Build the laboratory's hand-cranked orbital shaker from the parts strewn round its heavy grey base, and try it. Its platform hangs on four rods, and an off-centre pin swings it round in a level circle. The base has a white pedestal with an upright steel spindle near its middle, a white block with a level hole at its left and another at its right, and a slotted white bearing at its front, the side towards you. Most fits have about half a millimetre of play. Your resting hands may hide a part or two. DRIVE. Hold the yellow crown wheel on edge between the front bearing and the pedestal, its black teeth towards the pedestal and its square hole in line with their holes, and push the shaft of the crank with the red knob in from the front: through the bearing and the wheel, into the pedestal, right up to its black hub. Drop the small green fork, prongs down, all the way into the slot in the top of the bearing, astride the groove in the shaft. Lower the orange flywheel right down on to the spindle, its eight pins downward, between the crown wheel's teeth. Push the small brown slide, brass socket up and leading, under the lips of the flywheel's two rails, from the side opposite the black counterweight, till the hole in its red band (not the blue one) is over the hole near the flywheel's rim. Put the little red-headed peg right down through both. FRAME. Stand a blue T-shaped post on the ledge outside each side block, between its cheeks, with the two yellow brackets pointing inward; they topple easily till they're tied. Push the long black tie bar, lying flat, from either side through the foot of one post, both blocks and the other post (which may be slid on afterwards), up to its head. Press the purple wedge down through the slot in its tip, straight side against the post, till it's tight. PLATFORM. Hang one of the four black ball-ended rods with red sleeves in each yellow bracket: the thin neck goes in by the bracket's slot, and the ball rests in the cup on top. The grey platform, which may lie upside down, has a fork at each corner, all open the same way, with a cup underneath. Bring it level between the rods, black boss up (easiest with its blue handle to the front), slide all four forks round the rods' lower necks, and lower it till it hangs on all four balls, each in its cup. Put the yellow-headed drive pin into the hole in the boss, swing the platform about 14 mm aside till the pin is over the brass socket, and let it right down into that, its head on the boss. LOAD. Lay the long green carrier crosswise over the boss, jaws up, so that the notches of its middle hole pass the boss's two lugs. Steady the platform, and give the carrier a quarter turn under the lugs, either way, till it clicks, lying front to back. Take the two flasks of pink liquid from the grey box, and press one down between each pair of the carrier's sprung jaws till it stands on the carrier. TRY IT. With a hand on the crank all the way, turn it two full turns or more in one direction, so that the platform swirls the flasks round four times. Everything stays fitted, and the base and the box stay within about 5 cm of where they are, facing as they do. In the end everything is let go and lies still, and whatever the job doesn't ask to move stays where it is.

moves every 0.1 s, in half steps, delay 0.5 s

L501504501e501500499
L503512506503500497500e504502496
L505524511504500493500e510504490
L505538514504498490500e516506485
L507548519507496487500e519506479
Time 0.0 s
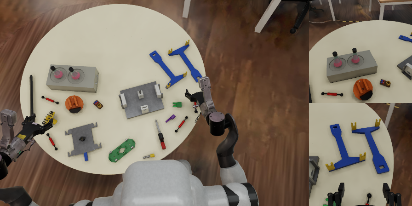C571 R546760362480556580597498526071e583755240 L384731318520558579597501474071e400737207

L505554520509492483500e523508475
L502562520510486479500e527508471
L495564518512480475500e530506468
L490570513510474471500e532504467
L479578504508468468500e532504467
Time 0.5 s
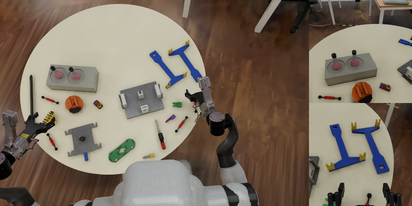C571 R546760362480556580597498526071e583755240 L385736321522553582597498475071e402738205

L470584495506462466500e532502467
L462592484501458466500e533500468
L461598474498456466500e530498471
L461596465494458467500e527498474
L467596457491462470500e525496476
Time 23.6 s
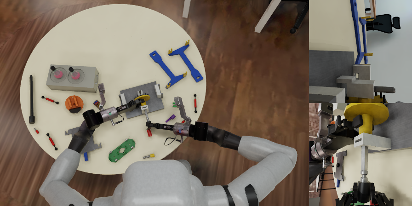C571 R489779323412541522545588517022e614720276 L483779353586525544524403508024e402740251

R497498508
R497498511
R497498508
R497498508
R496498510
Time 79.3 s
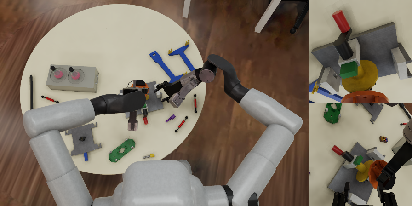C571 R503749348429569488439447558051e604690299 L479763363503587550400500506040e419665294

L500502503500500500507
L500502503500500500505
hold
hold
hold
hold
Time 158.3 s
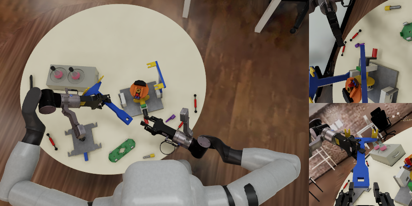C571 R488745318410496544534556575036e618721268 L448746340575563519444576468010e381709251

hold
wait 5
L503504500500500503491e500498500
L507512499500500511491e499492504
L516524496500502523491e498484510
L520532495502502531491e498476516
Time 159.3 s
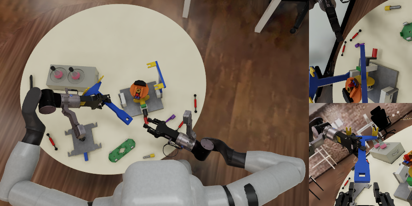C571 R489745316410496544534557575036e620720265 L448746340575563519444576468010e381709251

L520536492505502540491e497470517
L513534490508502545491e497464517
L506530492513500548491e497458517
L497524494519498548491e497452514
L492516494522498546491e497450511
L489504494525500543491e497452508
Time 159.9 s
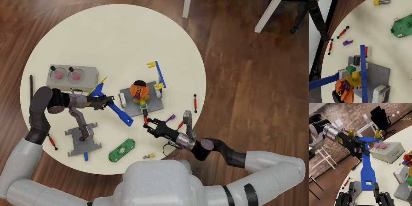C571 R489745316410496544534557575036e620720265 L450752340562576520431565468010e381706253

L486494494526500539491e497454506
L489486494528498532491e497456500
L490482493526498525491e497460497
L495482491521500519491e499468496
L495484491515500513491e499476496
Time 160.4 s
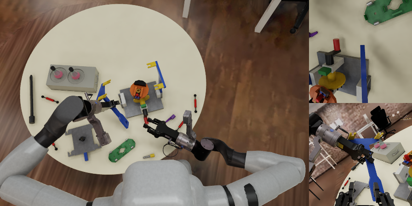C571 R489745316410496544534557575036e620720265 L449758340526590534410536473010e380695257

L497490494510500507491e499486496
L499496496e500494497
hold
hold
hold
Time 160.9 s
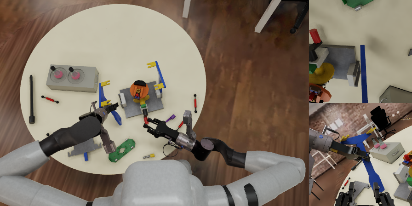C571 R489745316410496544534557575036e620720265 L446755339505584554404519478010e380686257

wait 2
L501506510501498501491e504498513
L506518530505494509491e520488547
L512528555514492517491e544476586
L514528570522492526491e566464606
L508520572526494530491e579458605
L504508565526498530491e577460586
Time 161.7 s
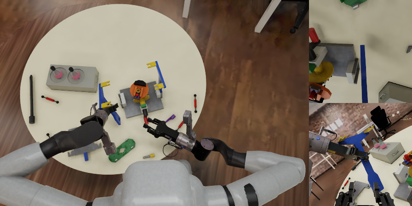C571 R489745316410496544534557575036e620720265 L446754338502583556404518478010e381684259

L502498545519500520491e555472555
L502498520508500509491e525486523
L500500506
hold
hold
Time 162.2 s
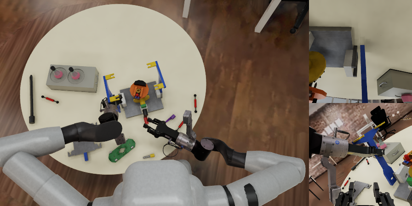C571 R489745316410496544534557575036e620720265 L448759353484570569404505473010e392678277

hold
L503502503
L506504503
L507508502
L504506501
L504506501
L507506502
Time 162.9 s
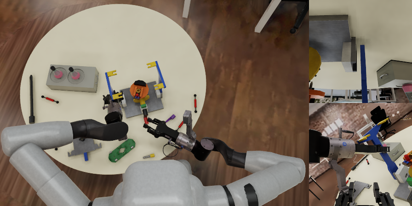C571 R489745316410496544534557575036e620720265 L448759357480565574404501473010e398675283

L507508502
L507504502
L504502501e506492503
Le504492501
hold
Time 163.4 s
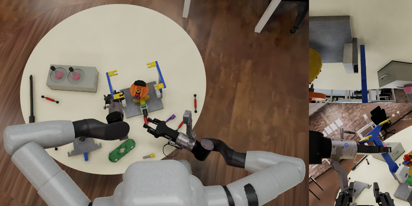C571 R489745316410496544534557575036e620720265 L449760358479565574404500473010e400675284

hold
hold
L504500501
L507500502
L507500502
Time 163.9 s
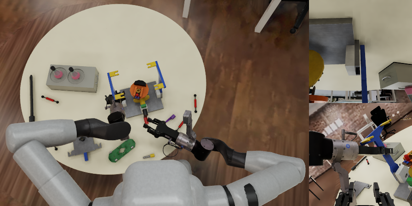C571 R489745316410496544534557575036e620720265 L450761358480565573404501473010e401675285

L507500502
L510502502
L510502502
L510502502
L507502502
L506504500
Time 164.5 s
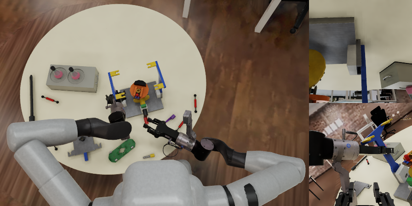C571 R489745316410496544534557575036e620720265 L451761358480565574404500473010e402675286

L503504500e507492504
Le506492503
hold
hold
hold
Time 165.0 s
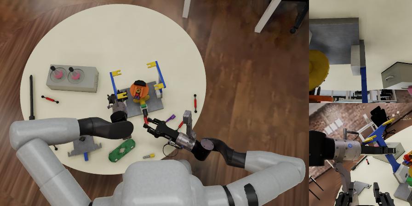C571 R489745316410496544534557575036e620720265 L453761359480565574404500473010e403675287

L500500500500502500528
L500500500500502500528
L499502499500500500523
L500502497499500501507
hold
hold
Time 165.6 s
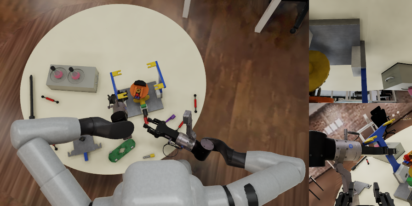C571 R489745316410496544534557575036e620720265 L453762359480565574404501473013e404675288

hold
hold
hold
hold
hold
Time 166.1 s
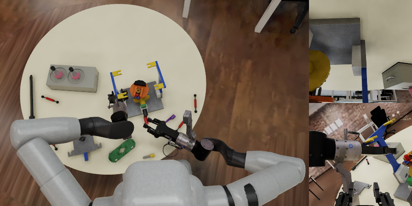C571 R489745316410496544534557575036e620720265 L453762359480565574404500473037e403676287

hold
L499508493496498496500e494504497
L501526475488492487500e485516490
L504546449476484475500e472530482
L511560422465478467500e462542475
L519562407458474460500e455548465
L526554397456472454500e453552457
L530542396457472452500e452550450
L535526400458472454500e454546447
L534512412461474457500e460540447
L531500431470476463500e467530451
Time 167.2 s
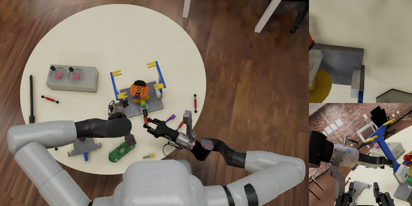C571 R489745316410496544534557575036e620720265 L454772346485581556409511460037e398681284

L522494451478482471500e475522460
L513494471488490484500e486512474
L504496490496496493500e495506489
hold
hold
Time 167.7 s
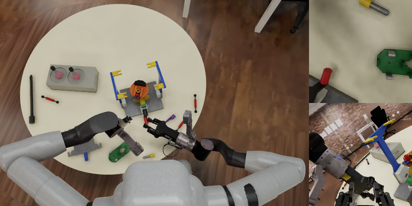C571 R489745316410496544534557575036e620720265 L463779321512597521429523433037e388691272

hold
hold
L501502501499496499500e499502499
L503502506496488493500e497510494
L504502516495478486500e493518484
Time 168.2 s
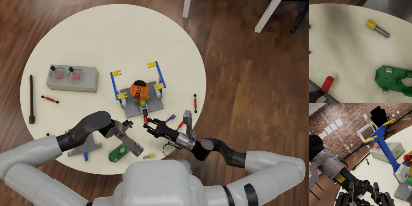C571 R489745316410496544534557575036e620720265 L465778316521597514436524427037e385694267

L499502525492466477500e491526476
L494504534489456471500e488532467
L479508545488446470500e487534460
L461510552485438470500e487536454
L435512560484428469500e487534446
L405516566484420469500e484528437
L371524562484416471500e486522433
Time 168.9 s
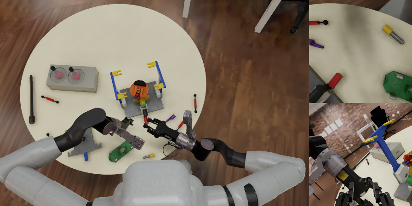C571 R489745316410496544534557575036e620720265 L467778319532594514454528416037e384698264

L341528553483412477500e486514430
L313532539482410481500e487504432
L290530521483412486500e489494433
L275526503485414490500e490486438
L271520484486416494500e490478443
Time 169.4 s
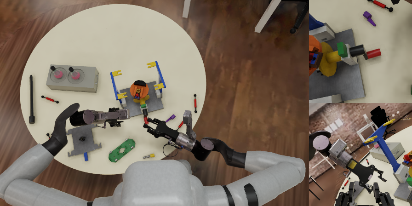C571 R489745316410496544534557575036e620720265 L450780335547583529527518405037e380705250

L274512467487420498500e491472450
L287500455487428501500e492468460
L307490449489436503500e495466469
L330480450491444503500e495466477
L357476452493452501500e498468483
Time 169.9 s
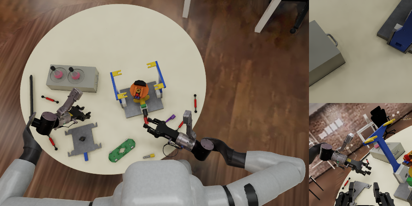C571 R489745316410496544534557575036e620720265 L399785341528583549587500451037e377704235

L381476457494460503500e497472489
L410478464494470503500e499478493
L438484473496478501500e499484496
L464490485499488501500e499490499
L483498491e500496500
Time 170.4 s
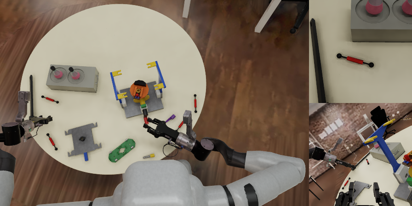C571 R489745316410496544534557575036e620720265 L358781332502586550600497500037e376697227

L496500496
hold
hold
hold
hold
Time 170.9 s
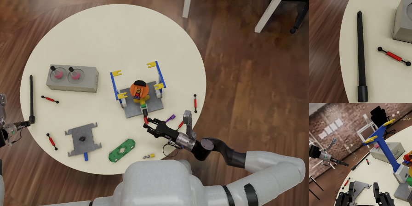C571 R489745316410496544534557575036e620720265 L340777326491588548598499521037e375693226

L497512506
L497522511
L502526517
L502524517
L501522516
L501522513
L501520510
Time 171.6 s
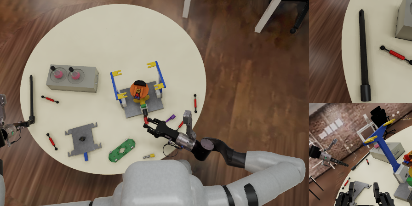C571 R489745316410496544534557575036e620720265 L339779326490588547598500521037e376696226

L501518507
L501516507
L501516507
L501516507
L500514506
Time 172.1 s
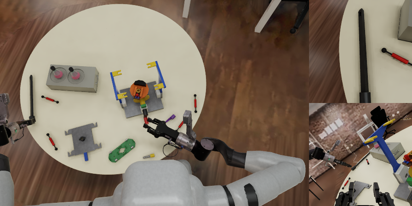C571 R489745316410496544534557575036e620720265 L339784330490587548598500521037e377705228

L501512504
L501510504
L501512504
L501512504
L501510504
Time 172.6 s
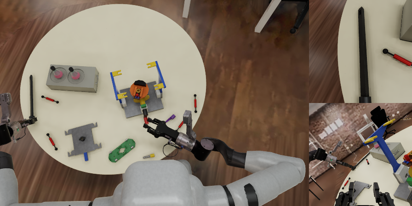C571 R489745316410496544534557575036e620720265 L339787332490587548598499521037e378709231

L501506504
L500508503
L501510504
L501512504
L501510504
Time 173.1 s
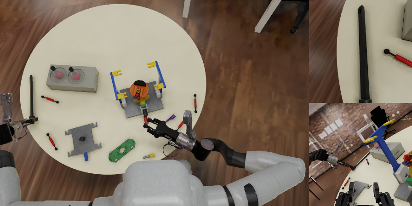C571 R489745316410496544534557575036e620720265 L339789332490588547598499521037e379711233

L501510504
L501510504
L503506503
hold
hold
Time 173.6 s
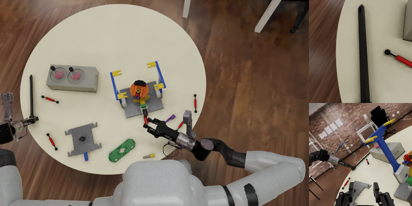C571 R489745316410496544534557575036e620720265 L338791333490588547598499521037e380712234

hold
L500502500499500499463
L500502500499500499463
L500502500500500500475
L501502499500500500477
L501502499500500500476
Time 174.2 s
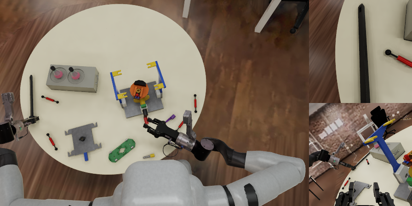C571 R489745316410496544534557575036e620720265 L338792334490588547598499521037e380713235

L501502499500500500477
L501490499
L501478499
L497468500
L497468500
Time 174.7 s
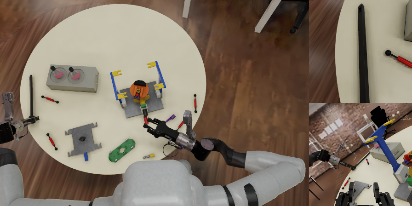C571 R489745316410496544534557575036e620720265 L338792334491588547598499521025e380713235

L499468499
L499468499
L497468500
L499468501
L499480501
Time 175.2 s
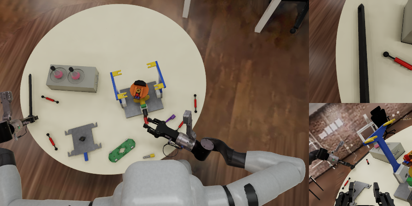C571 R489745316410496544534557575036e620720265 L339788334491588547598499521025e379711234

L499490501
hold
hold
L500494508503502503490e500498500
L502480531510512516490e500498497
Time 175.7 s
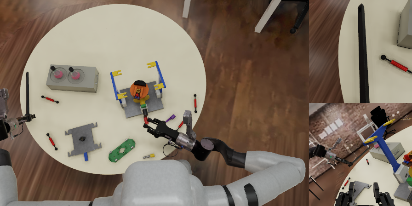C571 R489745316410496544534557575036e620720265 L339781334491588547598499521025e378708233

L512460561519526532490e500498494
L534440587529536542490e499498493
L557420603537542545490e500498492
L587406605540548545490e500498492
L610400594542548540490e500498492
L619404575539546532490e500496492
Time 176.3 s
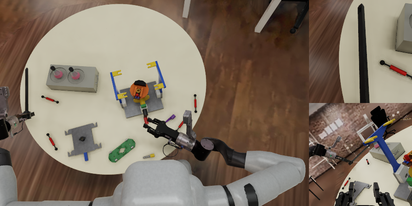C571 R489745316410496544534557575036e620720265 L339778338487584552599506515025e378707232

L605422549533536523490e499496493
L567452527521522513490e499498496
L531484509507510504490e500500500
L507498502
hold
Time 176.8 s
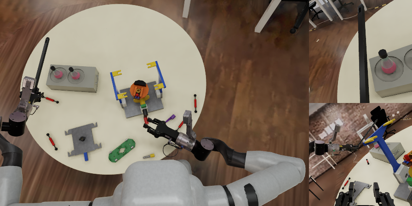C571 R489745316410496544534557575036e620720265 L357756363486555583589543487025e378707231

hold
hold
L501506499500504506490e500500500
L504522493501512516490e500500494
L512550480499524525490e500500492
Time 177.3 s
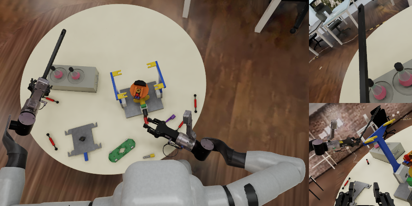C571 R489745316410496544534557575036e620720265 L369747368494543590583552481025e378707230

L522584462495536535490e500500486
L537612443491546539490e500498483
L551632420484554538490e500498483
L559642399478556532490e500498483
L555634389478554526490e500496486
L542612396478544518490e500496489
L523570428483526511490e500498492
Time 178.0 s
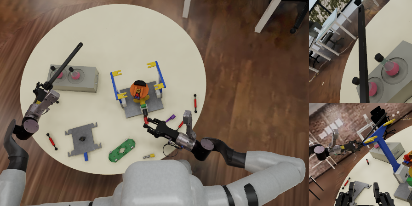C571 R489745316410496544534557575036e620720265 L374757364504542591563569465025e378707228

L506528469493510504490e500500494
L500504494
hold
hold
hold
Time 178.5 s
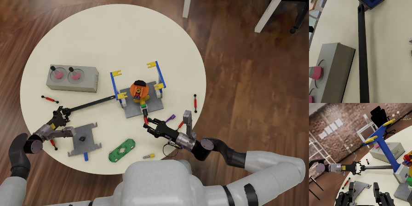C571 R489745316410496544534557575036e620720265 L387787340531559574522571434025e378706225

hold
L501500501
L506500503
L508500503
L508498503
L510500502
L510500502
L511500503
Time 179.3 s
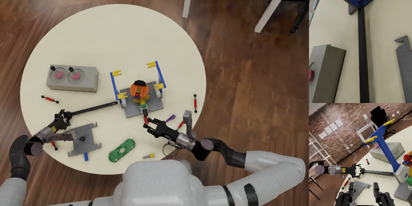C571 R489745316410496544534557575036e620720265 L388789338532561572520570432025e378706224

L510500502
L506500500
hold
hold
hold
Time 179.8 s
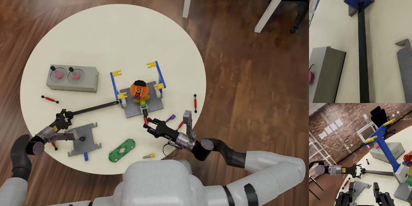C571 R489745316410496544534557575036e620720265 L390789339532561572520571432025e378706224

L506500500
L510500502
L513500504
L513500504
L515500505
L517500503
L520500503
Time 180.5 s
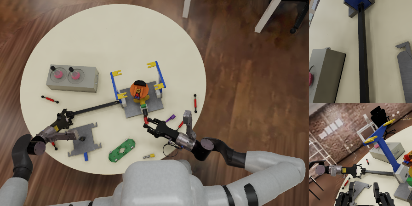C571 R489745316410496544534557575036e620720265 L391789339532561573520571432025e378707224

L521500505
L523500506
L523500506
L524500508
L530500508
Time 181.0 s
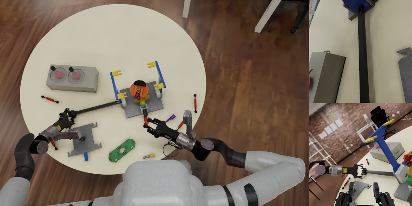C571 R489745316410496544534557575036e620720265 L394789340532561573520571432025e378707224

L527498508
L527498508
L528498509
L532500508
L532500508
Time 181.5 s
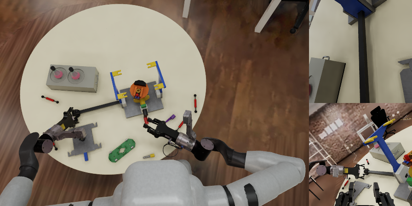C571 R489745316410496544534557575036e620720265 L399789341532561573520571432025e379709224

L532500508
L534498509
L534498509
L532498508
L531500509
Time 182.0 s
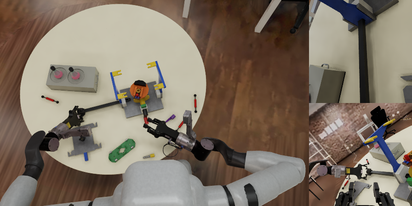C571 R489745316410496544534557575036e620720265 L405789343532561573520571432025e379711225

L532500508
L534498509
L532498508
L532498508
L532500508
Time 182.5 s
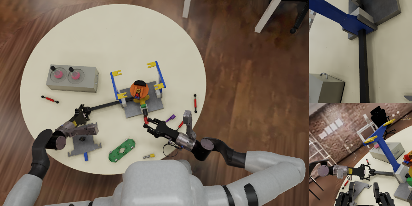C571 R489745316410496544534557575036e620720265 L413789345532561573520571432025e381715226

L534500509
L532498508
L521498505
L518498505
L523500506
